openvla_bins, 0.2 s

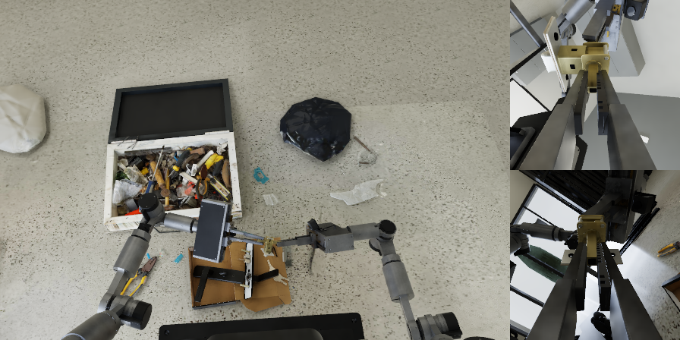R 70 197 1127, -98 10 -18, -18 -6 98, 7. L 11 187 1116, 95 16 -28, 16 -99 -3, 7. Camera 1428, -1 -46 -89

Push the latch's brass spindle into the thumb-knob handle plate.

128 128 128 128 128 128 0 128 128 127 128 128 128 72
